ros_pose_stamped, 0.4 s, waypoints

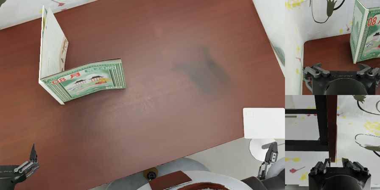R 81 -377 0, 84 -54 -1, 1 -1 100, 32. L 304 341 183, 79 -21 -57, -27 -96 -2, 102. Camera 104 46 1256, 20 -7 -98, -31 -95 0
right_pose: {position: {x: 0.0810, y: -0.3768, z: 0.0003}, orientation: {x: 0.624, y: 0.341, z: 0.338, w: 0.617}}
right_gripper: {position: 0.0321}
left_pose: {position: {x: 0.3037, y: 0.3414, z: 0.1827}, orientation: {x: 0.878, y: -0.127, z: 0.458, w: 0.054}}
left_gripper: {position: 0.1018}

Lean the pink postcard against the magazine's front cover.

right_pose: {position: {x: 0.1054, y: -0.3901, z: 0.0017}, orientation: {x: 0.621, y: 0.339, z: 0.341, w: 0.619}}
right_gripper: {position: 0.0000}
